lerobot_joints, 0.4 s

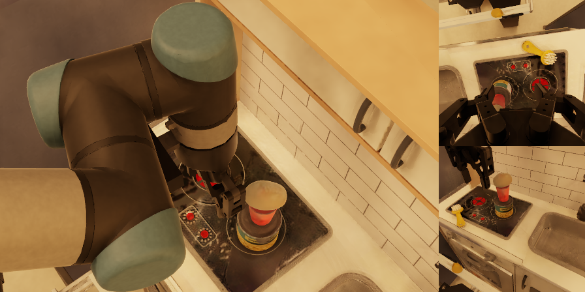R joints -199 -105 136 -122 -92 -194, 351 10 133, 1 -4 -100, 10 99 -4, 66. Camera 156 -264 814, 31 40 -86, 79 -61 0
{"j1.pos": -199.1, "j2.pos": -105.1, "j3.pos": 136.3, "j4.pos": -122.1, "j5.pos": -92.1, "j6.pos": -193.6, "grip.pos": 78}

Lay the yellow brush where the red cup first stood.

{"j1.pos": -184.4, "j2.pos": -93.2, "j3.pos": 134.3, "j4.pos": -122.2, "j5.pos": -96.0, "j6.pos": -205.0, "grip.pos": 78}
